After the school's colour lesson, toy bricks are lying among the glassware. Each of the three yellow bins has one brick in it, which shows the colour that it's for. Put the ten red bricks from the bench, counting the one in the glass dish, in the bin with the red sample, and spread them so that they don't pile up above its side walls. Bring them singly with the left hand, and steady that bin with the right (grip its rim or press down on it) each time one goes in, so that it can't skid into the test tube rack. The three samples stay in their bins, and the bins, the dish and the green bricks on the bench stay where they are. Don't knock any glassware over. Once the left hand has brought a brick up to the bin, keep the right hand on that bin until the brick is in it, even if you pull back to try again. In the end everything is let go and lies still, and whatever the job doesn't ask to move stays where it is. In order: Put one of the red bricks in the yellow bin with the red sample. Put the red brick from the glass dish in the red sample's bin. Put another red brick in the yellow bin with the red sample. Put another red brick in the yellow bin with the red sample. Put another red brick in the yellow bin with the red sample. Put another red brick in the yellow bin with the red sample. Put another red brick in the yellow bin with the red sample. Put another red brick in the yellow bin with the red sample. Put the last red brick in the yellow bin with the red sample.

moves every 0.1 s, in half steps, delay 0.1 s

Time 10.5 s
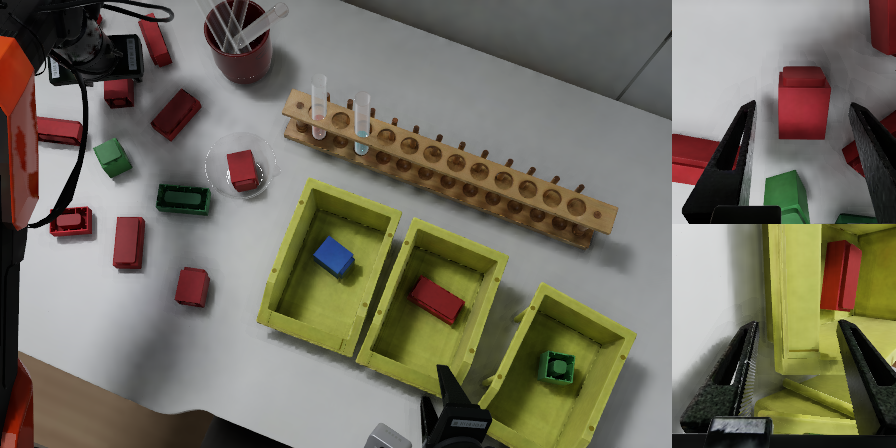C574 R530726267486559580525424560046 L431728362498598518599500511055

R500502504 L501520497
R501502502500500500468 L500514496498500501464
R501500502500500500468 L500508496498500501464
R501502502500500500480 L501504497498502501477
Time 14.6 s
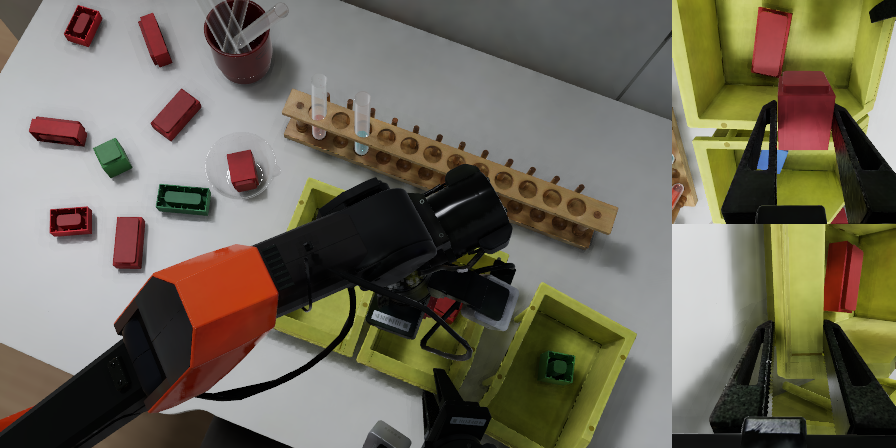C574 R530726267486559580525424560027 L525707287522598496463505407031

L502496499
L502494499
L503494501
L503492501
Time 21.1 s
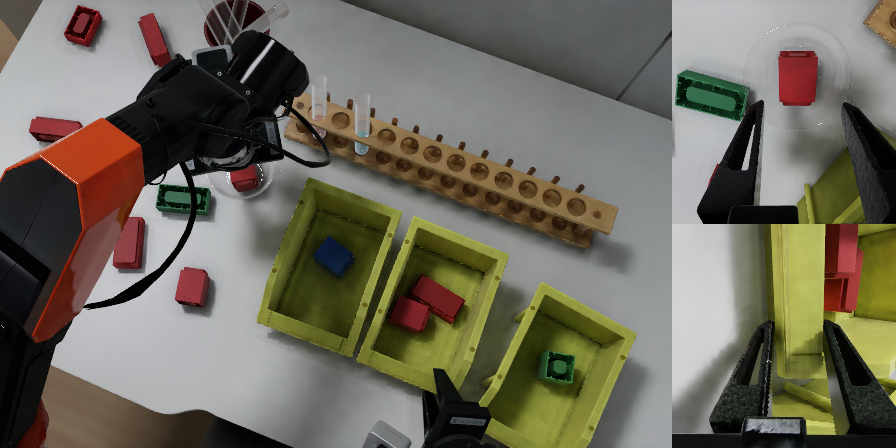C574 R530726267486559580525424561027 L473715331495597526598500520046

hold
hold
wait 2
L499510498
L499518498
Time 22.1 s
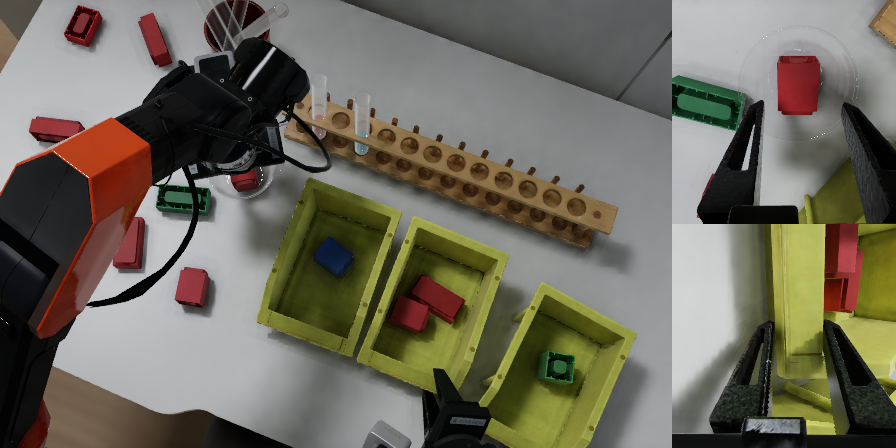C574 R530726267486559580525424561027 L474719332495596526598500520046

L498548501
L496544500
L497530499
L497522499
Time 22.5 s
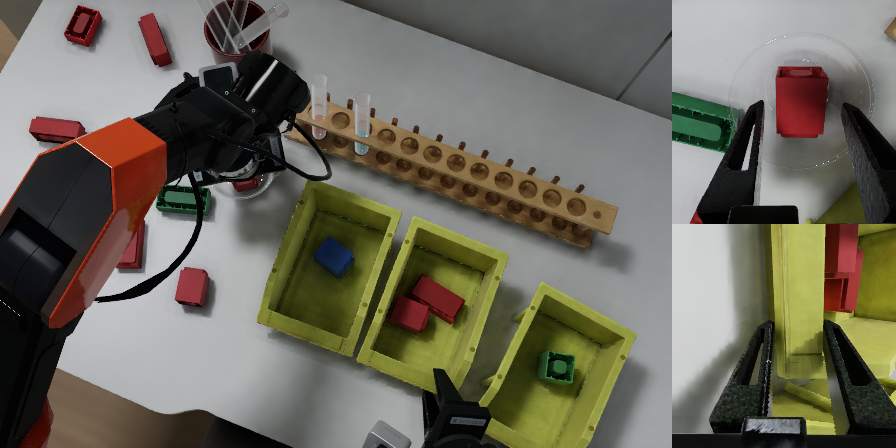C574 R530726267486559580525424561027 L473727332495596526598500520046

L499512498498502501473
L499506498500502500473
L500502500500502500484
L499502498499500498489
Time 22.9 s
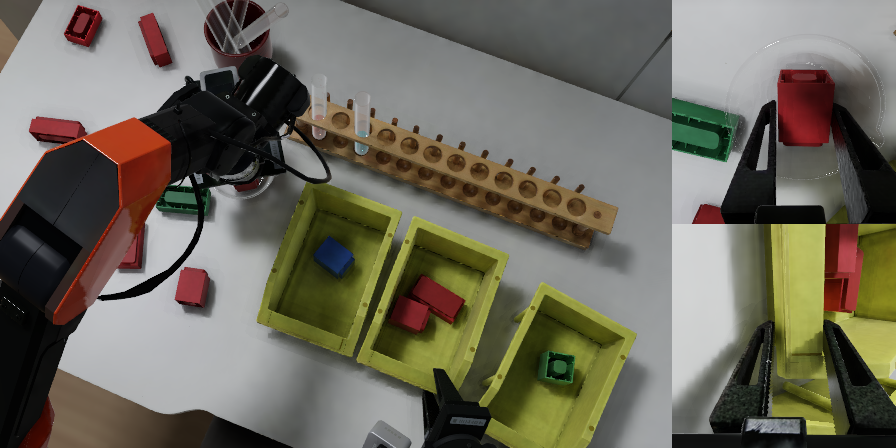C574 R530726267486559580525424561027 L473728332495596526598500520031

L499502498499500498489
L499502498500500500489
hold
hold
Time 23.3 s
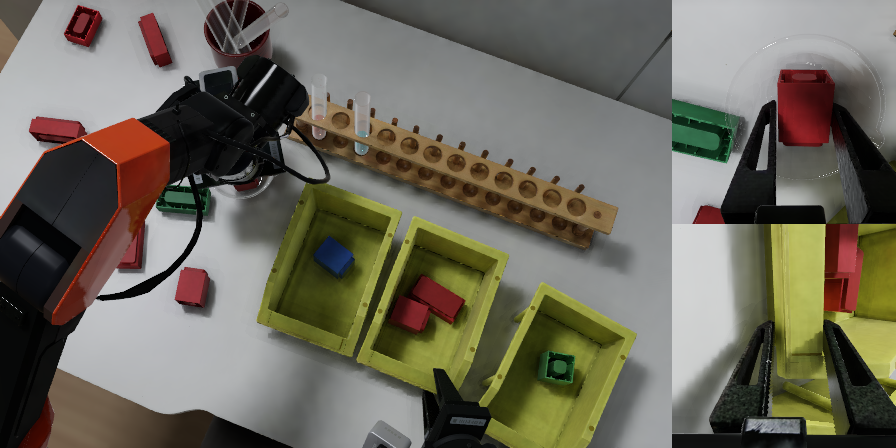C574 R530726267486559580525424561027 L473728332495596526598500520031

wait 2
L502482499
L502462499501500497490
L501430497
L503402497507500495490
L515392489508522492490
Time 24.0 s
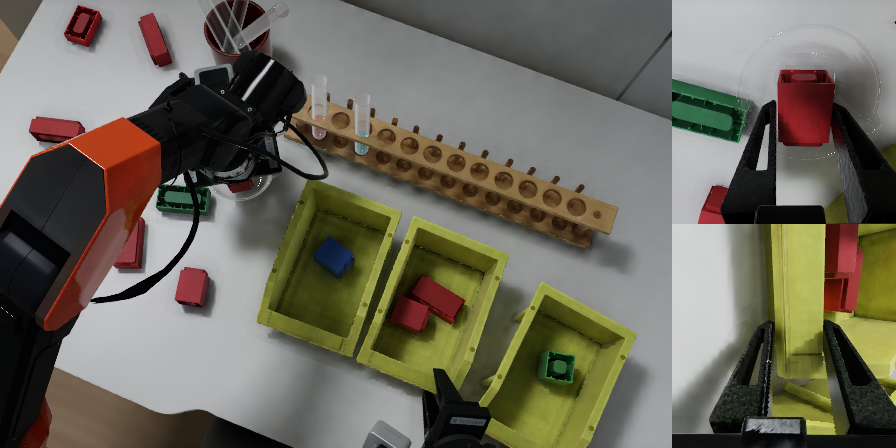C574 R530726267486559580525424561027 L472722330494597524598501520031

L523396479505542491490
L539420459500556491490
L551440447500564491490
L562458438499568492490
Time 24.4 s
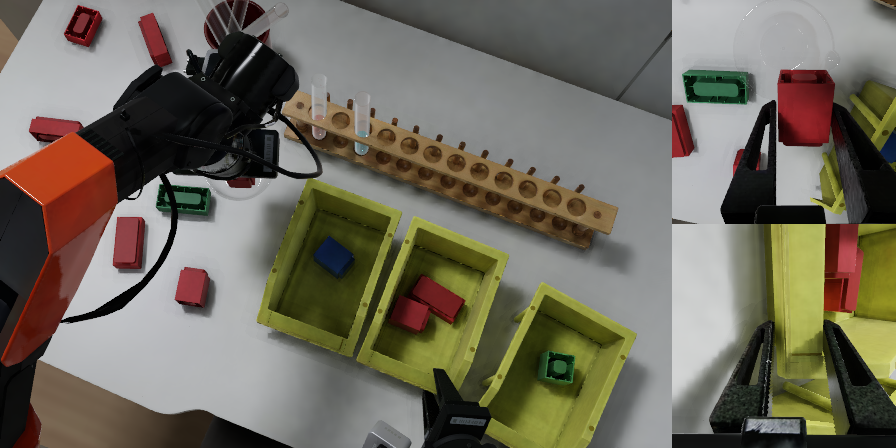C574 R530726267486559579525424561027 L476707325505597524599497489031

L565468434499568492490
L568474437499570492490
L570476436499570492490
L570482436499568492490
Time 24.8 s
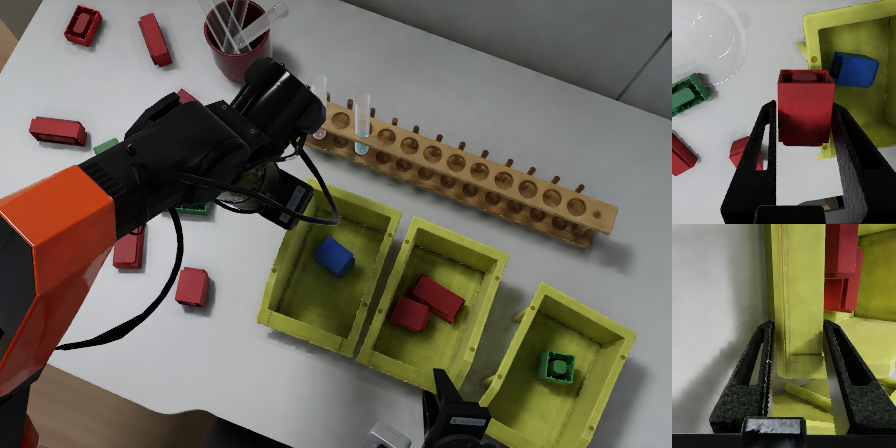C574 R530726267486559579525424561027 L488703313519597515582493444031

L572486435499570492490
L571490434497570493490
L572492435497568493490
L572496435497568493490
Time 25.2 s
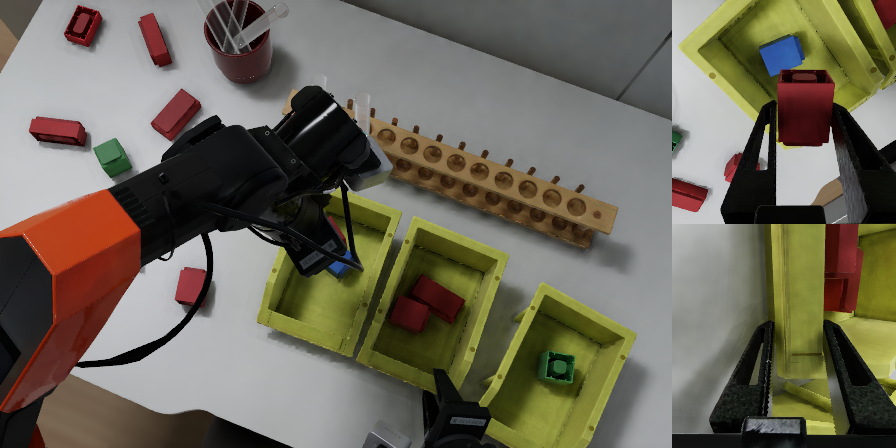C574 R530726267486559579525424561027 L501700300528596502546488412031

L572500435497570493490
L570508436497570493490
L570512436498568495490
L563518444497558497490
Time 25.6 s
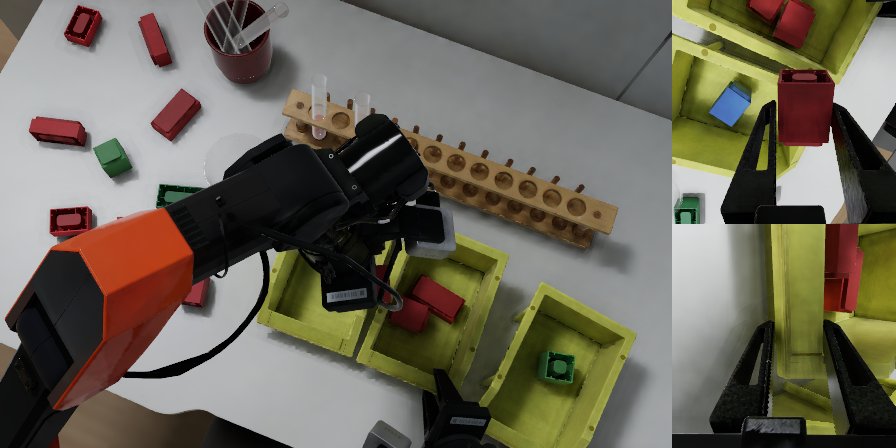C574 R530726267486559579525424561027 L513700288530594486498486401031

L557522451496550495490
L539528465497538497490
L527530477497528499490
L516522486500518500490
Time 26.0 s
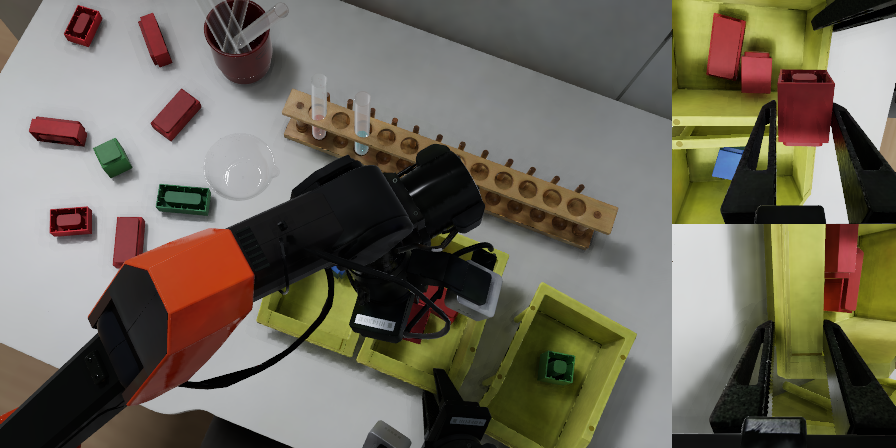C574 R530726267486559579525424561027 L522703280526593475467485407031

L510514493499510498490
L505506498
hold
L503496501
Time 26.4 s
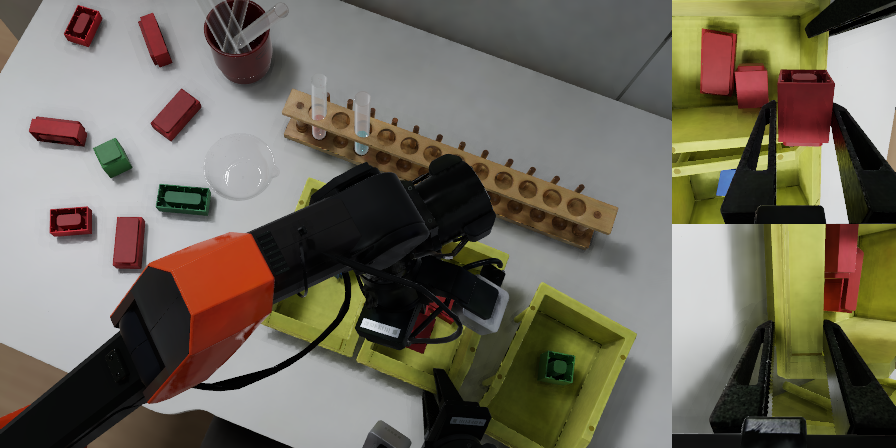C574 R530726267486559579525424561027 L523706279524593473461484409031

L502496499
L502496499
hold
L501496502
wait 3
L500510500501500502490
L498522501500500504490
L496548502497500508490
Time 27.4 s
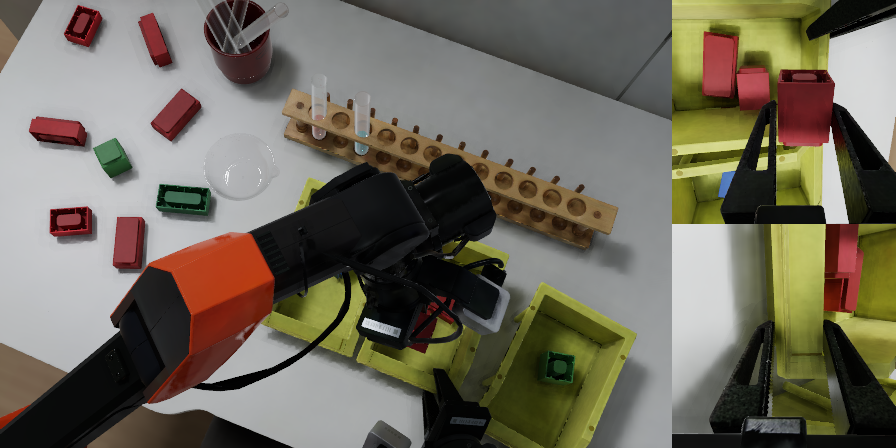C574 R530726267486559579525424561027 L524706279525593473461484409031

L496562502496500511490
L496556500496500511490
L496550500498500510490
L496544502499500507490
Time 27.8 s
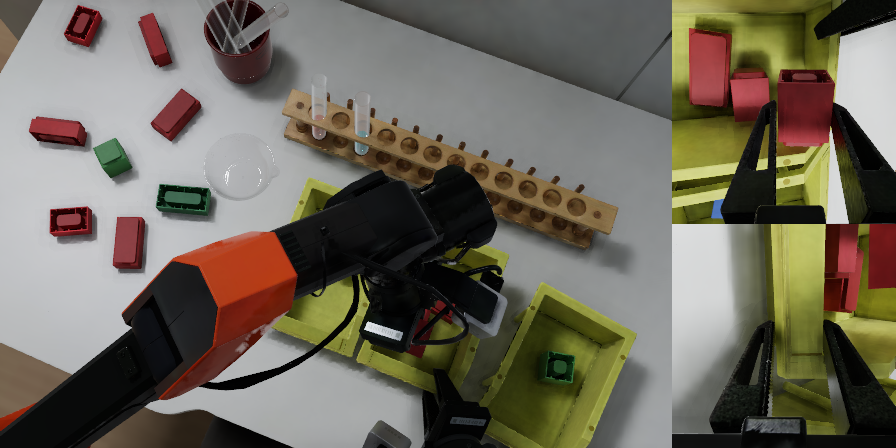C574 R530726267486559579525424561027 L524714278521593471461481410031

L496540502499500507490
L496536500499500507490
L498530501501500506490
L498522501
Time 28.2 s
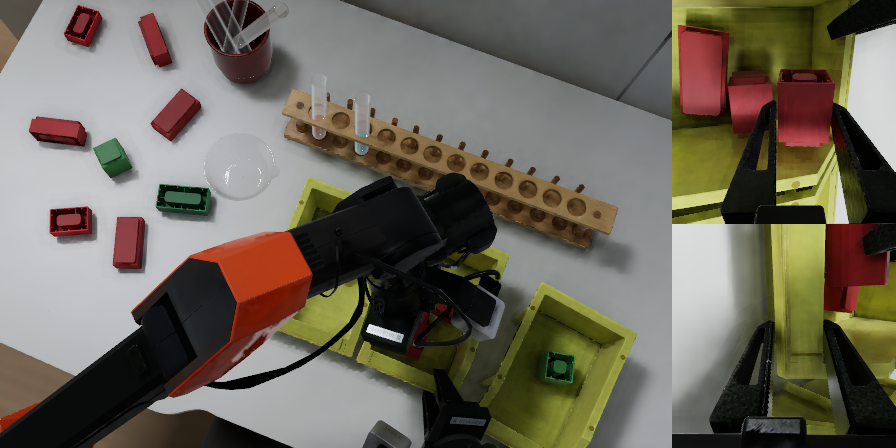C574 R530726267486559579525424561027 L523720278518594470462479410031

L498520501500500504490
L498520501
L496520502
L497510499499498503514
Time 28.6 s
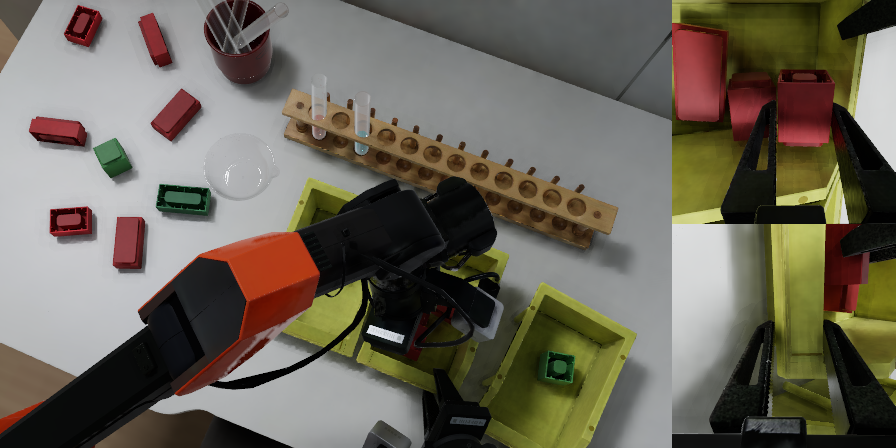C574 R530726267486559579525424561027 L523723279517594470462478410031

L496502495499498503507
L496500495
L497502497
hold
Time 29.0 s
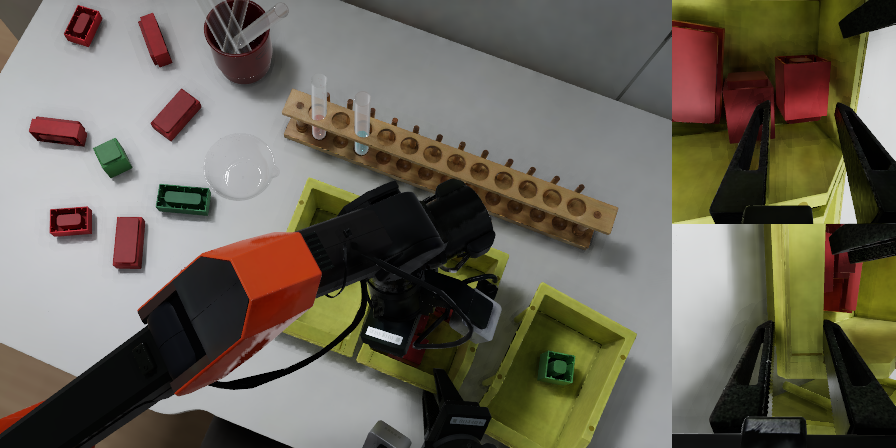C574 R530726267486559579525424561027 L523724278516594470462477410038

hold
hold
L500484500
L501464502502500499500
L503424503506500489500
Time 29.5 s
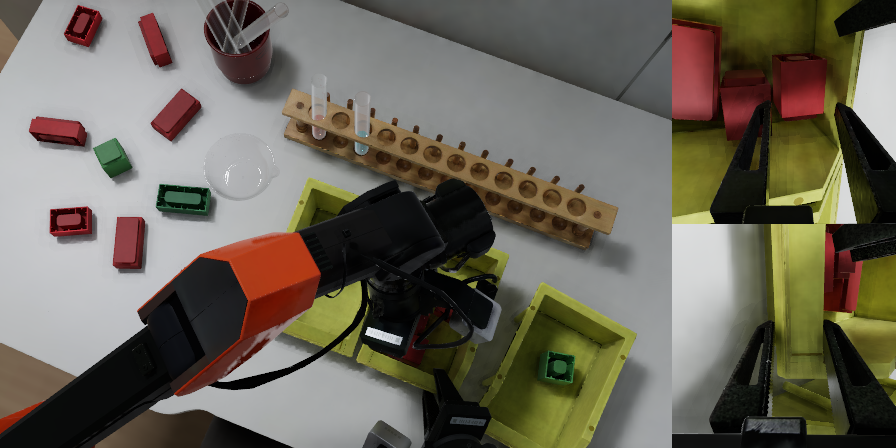C574 R530726267486559579525424561027 L523722278515594470463477410038

L505396502507500482500
L475394502508490488500
L448410506507480495500
L416446528507474497500
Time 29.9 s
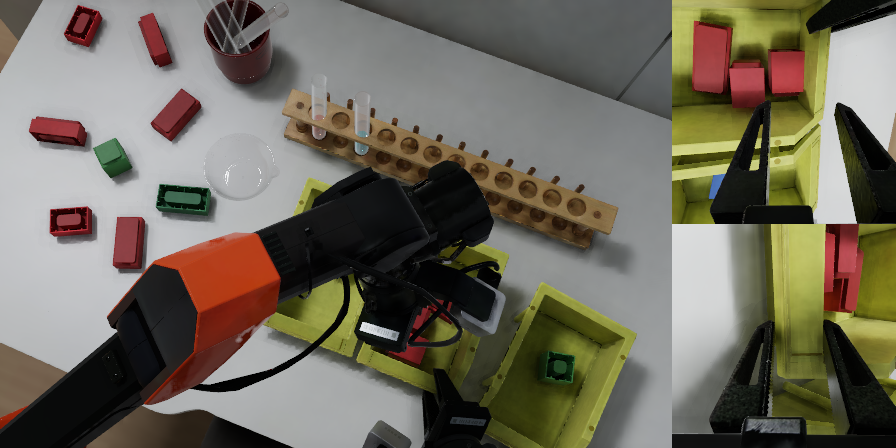C574 R530726267486559579525424561027 L521707278522594473465482408038

L406470555509470491500
L387490585511460491500
L377500602511454491500
L374506617511450491505
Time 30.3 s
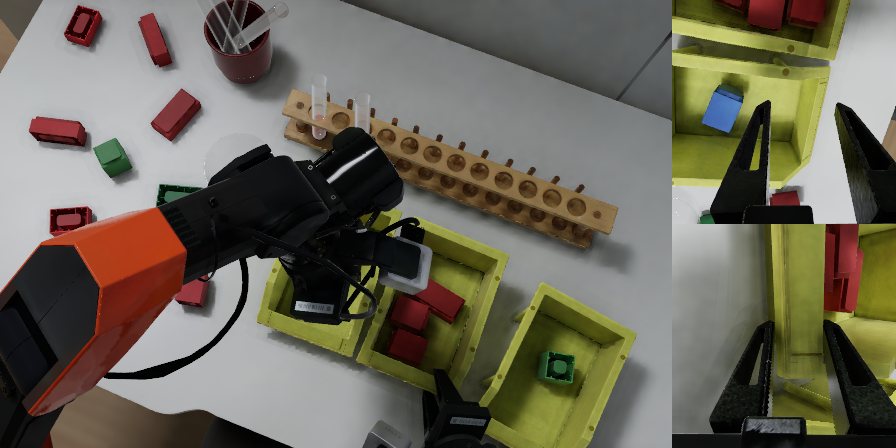C574 R530726267486559579525424561027 L504705289531594484484488402038

L378510620510450489505
L383514622510452489510
L384516623510452489508
L386518627510450489521
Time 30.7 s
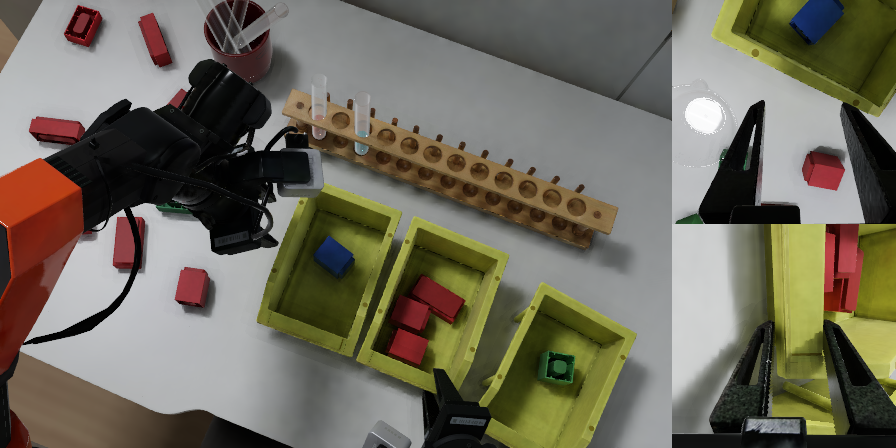C574 R530726267486559579525424561027 L483707311540591502514495401047

L386518629510450489517
L390516632510450489510
L391518634510450489500
L396520636512450488500
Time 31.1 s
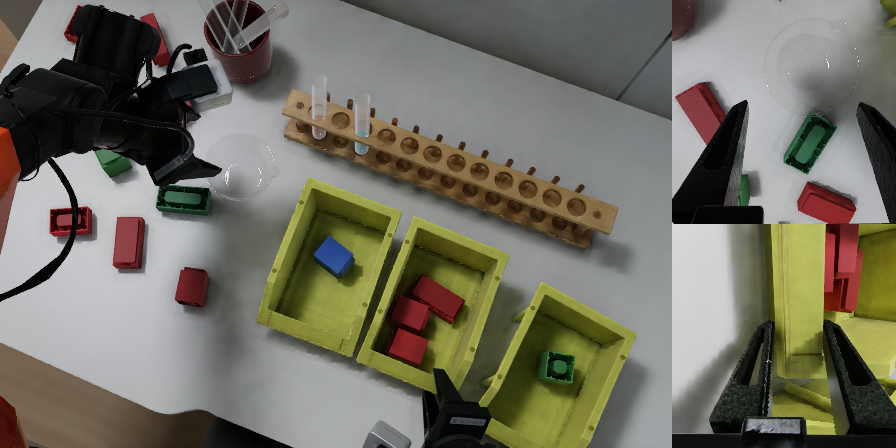C574 R530726267486559579525424561027 L464709335544587523544501410065

L396524636512452488500
L400528636510454489500
L401532638510452489500
L410534638510454489500
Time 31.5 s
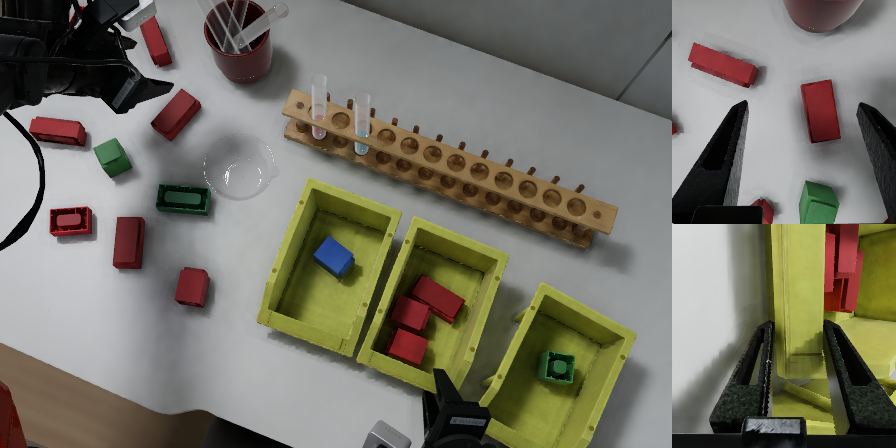C574 R530726267486559579525424561027 L446710361541579545571503429066

L415540638509456490500
L436542622507462490500
L453546606506466493500
L480542574502478495500
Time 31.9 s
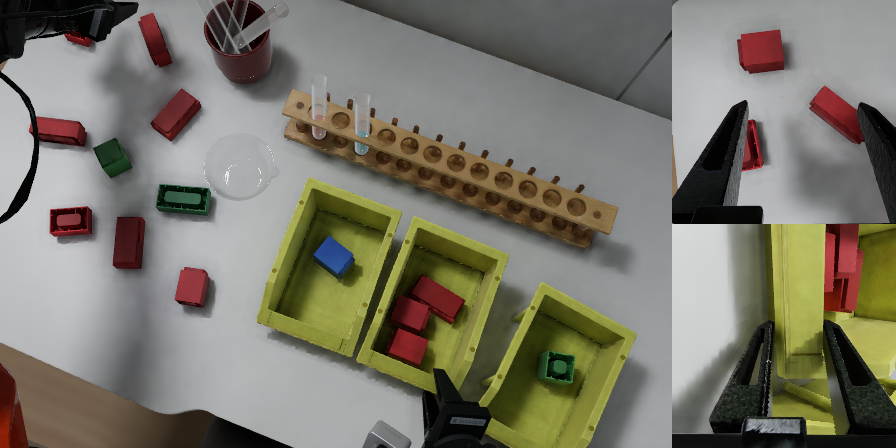C574 R530726267486559579525424561027 L432713387532572562588502453066

L501536552500486496500
L507530530497492499500
L507520516
L503514507
